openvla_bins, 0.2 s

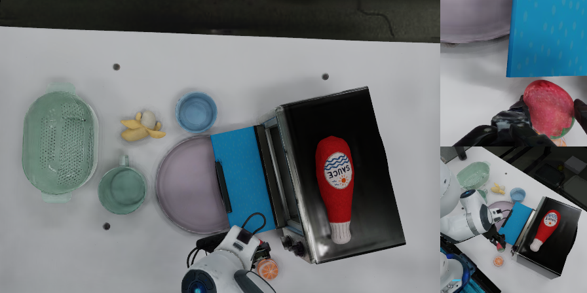R 91 268 979, 34 5 94, 90 -31 -31, 43. Camera 1044, 4 -5 -100

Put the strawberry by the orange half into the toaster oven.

123 123 88 140 124 150 9
